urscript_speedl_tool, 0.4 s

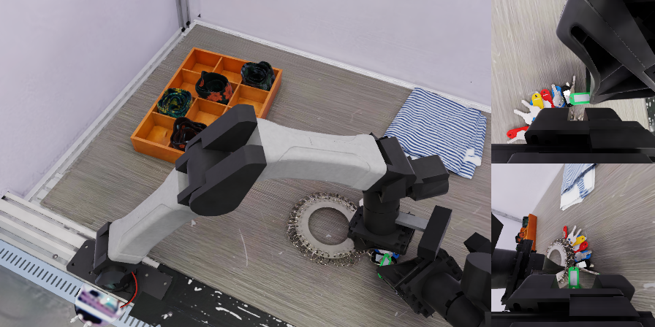R 263 674 226, -21 61 76, 63 68 -37, 18. L 230 688 290, 24 94 -25, -57 -8 -82, 2. Camera 719, 1 82 57, 100 -1 0

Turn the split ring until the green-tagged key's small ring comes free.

speedl(in_tool([0.002, 0.001, 0.000, -0.01, 0.01, -0.02]), a=5) # right
rq_move(255) # right
speedl(in_tool([0.000, 0.000, 0.000, 0.01, -0.02, 0.01]), a=5) # left
rq_move(255) # left
